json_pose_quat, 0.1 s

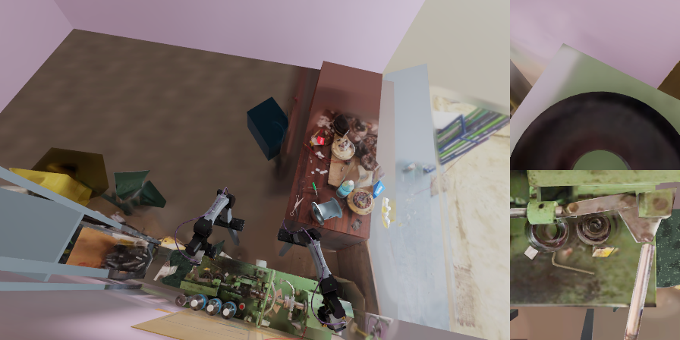R 275 -272 310, 47 0 -88, 1 -100 0, 93. L 422 466 262, 64 37 -68, 50 -87 0, 75. Camera 361 44 1713, -42 -10 -90, -23 97 0
{"right": {"position": [0.275, -0.272, 0.310], "rotation": [0.001, -0.971, -0.003, -0.240], "gripper": 0.093}, "left": {"position": [0.422, 0.466, 0.262], "rotation": [0.103, -0.885, -0.236, -0.388], "gripper": 0.075}}

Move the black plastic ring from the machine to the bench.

{"left": {"position": [0.413, 0.468, 0.290], "rotation": [0.105, -0.885, -0.240, -0.384], "gripper": 0.034}}
